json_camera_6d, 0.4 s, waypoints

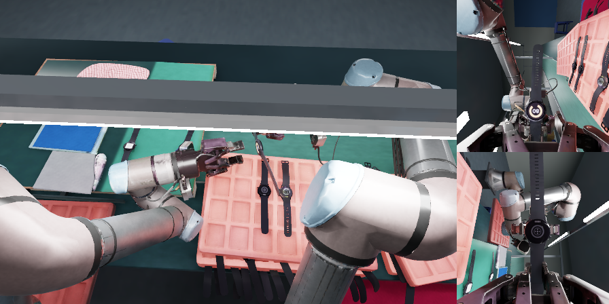R 77 -65 744, -97 21 -13, 0 -55 -84, 19. L 30 1 700, 97 -21 13, 1 55 84, 60. Camera 899, 0 -54 -84
{"right": {"position": [0.077, -0.065, 0.744], "rotation": [0.247, 0.811, -0.531, -0.003, -0.547, -0.837], "gripper": 0.019}, "left": {"position": [0.030, 0.001, 0.700], "rotation": [0.250, 0.811, -0.530, 0.005, 0.546, 0.838], "gripper": 0.060}}

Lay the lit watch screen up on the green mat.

{"right": {"position": [0.077, -0.065, 0.743], "rotation": [0.247, 0.810, -0.532, -0.005, -0.548, -0.837], "gripper": 0.000}, "left": {"position": [0.083, -0.011, 0.707], "rotation": [0.251, 0.810, -0.530, 0.005, 0.546, 0.838], "gripper": 0.060}}
